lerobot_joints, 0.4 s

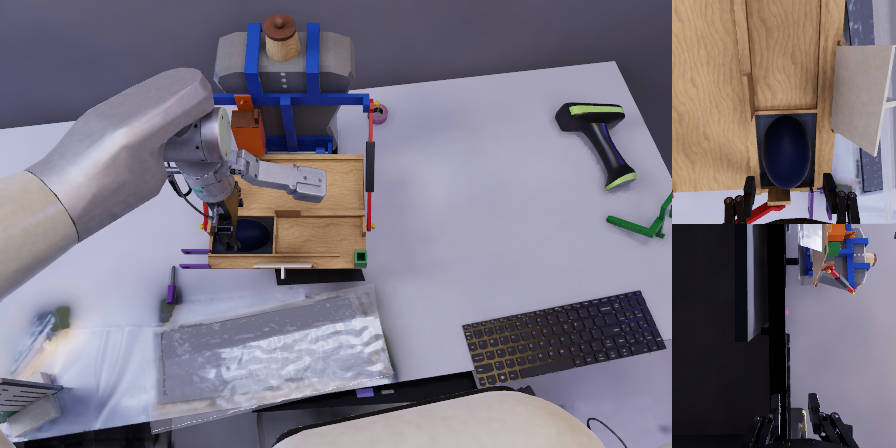R joints -59 36 -21 -77 -64 6 -80, 87 -294 7, 97 25 -1, 1 1 100, 27. L joints -115 25 127 -87 -42 34 -62, 447 123 161, 2 -1 -100, -98 21 -2, 66. Camera 124 29 848, 38 -9 -92, -22 -98 0
{"right_j1.pos": -58.5, "right_j2.pos": 35.6, "right_j3.pos": -20.6, "right_j4.pos": -77.4, "right_j5.pos": -64.4, "right_j6.pos": 5.5, "right_j7.pos": -79.6, "right_grip.pos": 39, "left_j1.pos": -114.7, "left_j2.pos": 24.8, "left_j3.pos": 126.8, "left_j4.pos": -87.0, "left_j5.pos": -42.1, "left_j6.pos": 34.5, "left_j7.pos": -62.0, "left_grip.pos": 94}

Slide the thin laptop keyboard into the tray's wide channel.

{"right_j1.pos": -58.0, "right_j2.pos": 30.4, "right_j3.pos": -15.6, "right_j4.pos": -74.8, "right_j5.pos": -68.8, "right_j6.pos": 1.6, "right_j7.pos": -79.6, "right_grip.pos": 38, "left_j1.pos": -114.7, "left_j2.pos": 24.8, "left_j3.pos": 126.8, "left_j4.pos": -87.0, "left_j5.pos": -42.1, "left_j6.pos": 34.5, "left_j7.pos": -62.0, "left_grip.pos": 95}
